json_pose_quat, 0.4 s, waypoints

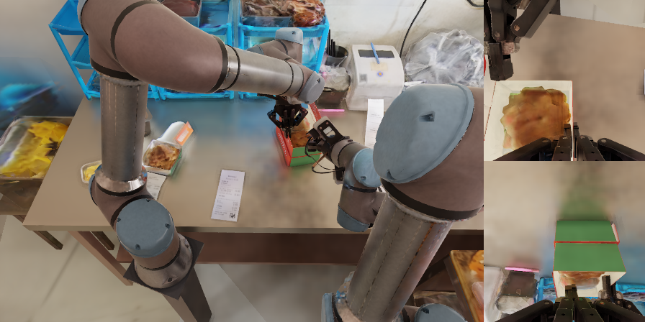R 471 6 136, 70 43 -57, -52 85 0, 0. L 493 108 94, -28 -17 -94, -52 86 0, 4. Camera -200 -1 852, 56 22 -80, 36 -93 -1
{"right": {"position": [0.471, 0.006, 0.136], "rotation": [0.445, -0.241, 0.854, 0.124], "gripper": 0.000}, "left": {"position": [0.493, 0.108, 0.094], "rotation": [0.161, 0.264, -0.950, 0.044], "gripper": 0.004}}

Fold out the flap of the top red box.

{"right": {"position": [0.481, 0.010, 0.171], "rotation": [0.444, -0.241, 0.854, 0.124]}, "left": {"rotation": [0.162, 0.263, -0.950, 0.044], "gripper": 0.000}}
